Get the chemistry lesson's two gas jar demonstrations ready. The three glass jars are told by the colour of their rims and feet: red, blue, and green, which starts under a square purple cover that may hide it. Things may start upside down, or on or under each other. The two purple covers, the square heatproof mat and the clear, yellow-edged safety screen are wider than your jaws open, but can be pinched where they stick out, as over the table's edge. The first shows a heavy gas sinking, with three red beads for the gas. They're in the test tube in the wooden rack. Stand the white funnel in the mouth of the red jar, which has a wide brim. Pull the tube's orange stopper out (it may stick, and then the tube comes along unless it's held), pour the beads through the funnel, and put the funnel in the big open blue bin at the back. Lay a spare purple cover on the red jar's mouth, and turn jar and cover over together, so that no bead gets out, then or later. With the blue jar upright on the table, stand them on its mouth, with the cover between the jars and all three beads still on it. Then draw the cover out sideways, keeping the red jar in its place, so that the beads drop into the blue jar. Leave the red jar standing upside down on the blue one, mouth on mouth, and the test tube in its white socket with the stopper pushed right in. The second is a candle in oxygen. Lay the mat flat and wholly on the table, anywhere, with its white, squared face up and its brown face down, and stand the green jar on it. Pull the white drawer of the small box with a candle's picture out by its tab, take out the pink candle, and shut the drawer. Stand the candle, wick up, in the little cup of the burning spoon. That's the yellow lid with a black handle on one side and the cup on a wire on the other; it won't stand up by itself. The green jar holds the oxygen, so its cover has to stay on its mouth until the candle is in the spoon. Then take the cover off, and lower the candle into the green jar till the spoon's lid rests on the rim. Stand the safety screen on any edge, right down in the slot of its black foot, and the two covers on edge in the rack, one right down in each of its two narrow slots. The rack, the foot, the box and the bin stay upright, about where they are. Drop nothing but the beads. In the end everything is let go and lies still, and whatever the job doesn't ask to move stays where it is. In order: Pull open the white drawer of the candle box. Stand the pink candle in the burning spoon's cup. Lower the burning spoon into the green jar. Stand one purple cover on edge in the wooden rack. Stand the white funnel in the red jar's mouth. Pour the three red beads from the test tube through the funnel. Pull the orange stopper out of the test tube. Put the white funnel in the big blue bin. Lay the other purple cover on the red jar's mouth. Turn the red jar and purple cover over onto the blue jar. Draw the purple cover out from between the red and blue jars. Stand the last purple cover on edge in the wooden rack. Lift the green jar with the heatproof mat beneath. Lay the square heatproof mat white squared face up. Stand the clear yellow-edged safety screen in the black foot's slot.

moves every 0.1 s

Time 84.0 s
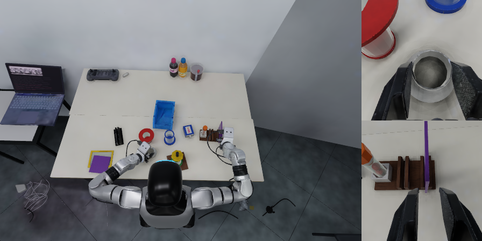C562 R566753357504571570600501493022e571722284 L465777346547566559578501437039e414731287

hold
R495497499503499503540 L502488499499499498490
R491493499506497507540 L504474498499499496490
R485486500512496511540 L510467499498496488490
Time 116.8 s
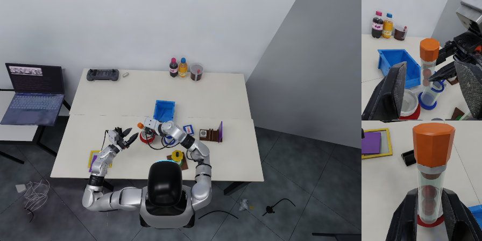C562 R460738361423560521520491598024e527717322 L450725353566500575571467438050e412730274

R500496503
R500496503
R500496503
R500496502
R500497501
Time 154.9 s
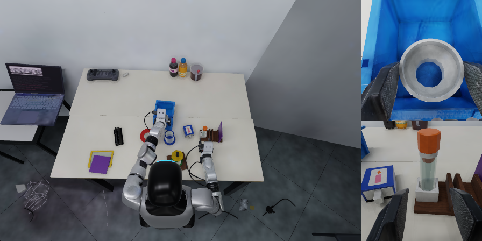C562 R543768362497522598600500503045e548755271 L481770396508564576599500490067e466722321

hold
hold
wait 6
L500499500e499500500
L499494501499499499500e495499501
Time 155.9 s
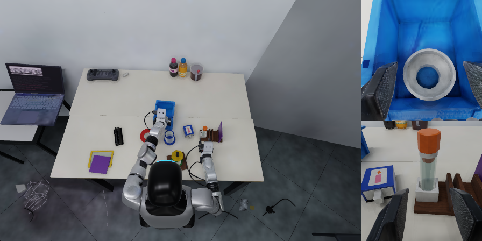C562 R543768362497522598600500503045e548755271 L481769396508564576599500489069e466722321

L498486502499498498500e489499502
L494478503498498497500e483498503
L491470503499498497500e477498504
L489468499e474497503
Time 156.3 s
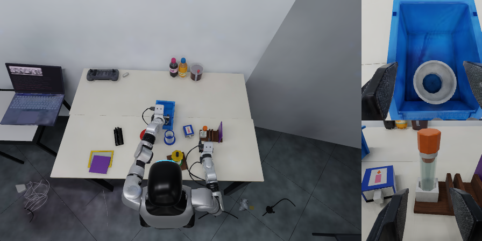C562 R543768362497522598600500503045e548755271 L478761398507564576600498492069e461721322

L496470494499502499500e477498502
L497472492499503501500e481499501
L495477493500502502500e485499500
L496484494e489500500
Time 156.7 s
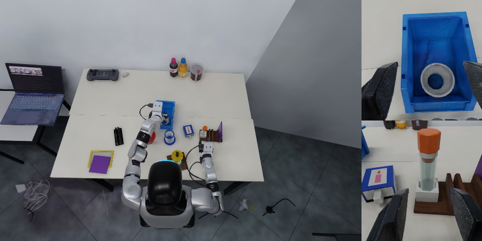C562 R543768362497522598600500503045e548755271 L477751396507564576599502489069e455721322

L497491497e493501500
L499497498
L498500499
L497501500
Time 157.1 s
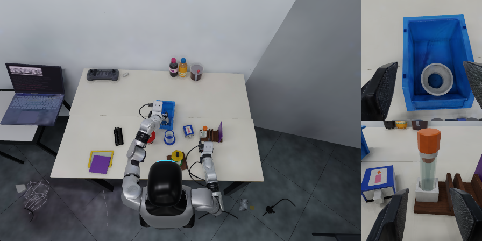C562 R543768362497522598600500503045e548755271 L477750396507564576599502489069e454720322

L498500500
L498500500
L498501500
hold
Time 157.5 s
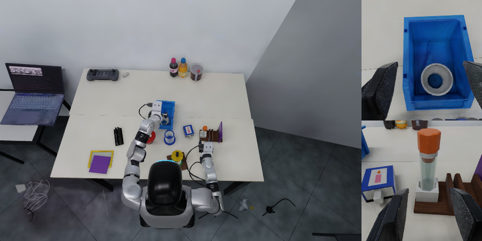C562 R543768362497522598600500503045e548755271 L476750396508564576599501489069e453721322

hold
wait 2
L488503492499500500490
L477506484498500500490
L471504478499500500494
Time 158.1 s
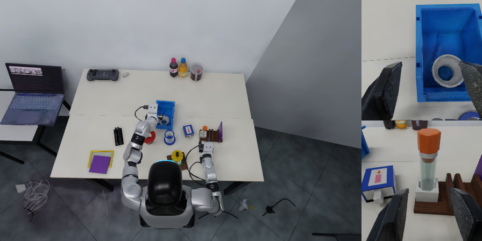C562 R543768362497522598600500503045e548755271 L469753392506567574600501492060e448725320

L476500476499501499500
L476499477
L474501477499501499500
L473502477499501500500
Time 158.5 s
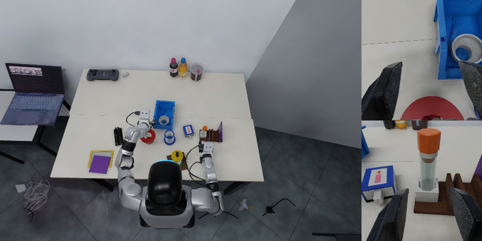C562 R543768362497522598600500503045e548755271 L459755384506569572600501492060e438731315

L472502476499501499500
L483499484
L482499485499500499500
L479502482
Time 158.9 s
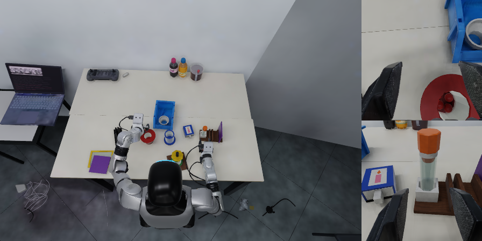C562 R543768362497522598600500503045e548755271 L451757377506570571600501492060e431733310

L468506477498499499500
L480501485
L480497487499500499500
L475499486498500499500
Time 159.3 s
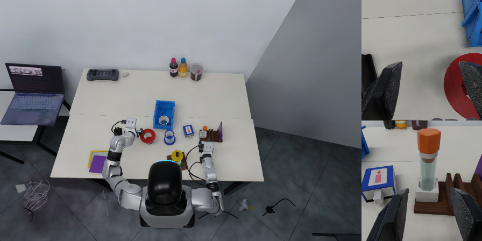C562 R543768362497522598600500503045e548755271 L442758371505572569600500492060e425733304

L463501481497499500500
L477500488
L476500490498499499500
L470502490497498499500e485486486
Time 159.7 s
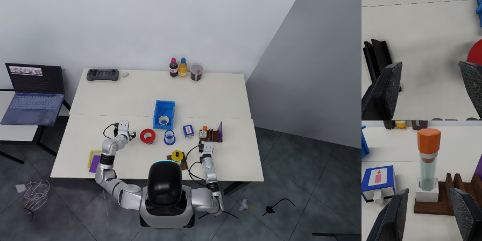C562 R543768362497522598600500503045e548755271 L433759366506575566600499492060e419730298

L457505487496496500500e482482482
L471504492497497500500
L474510492496498499500
L470515490495498500500
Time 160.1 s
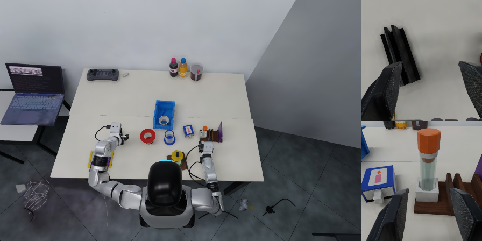C562 R543768362497522598600500503045e548755271 L423761362505578563600498494060e415726294

L458518488494496501500
L470513492496497501500
L469513491496496501500
L466515489495497501500
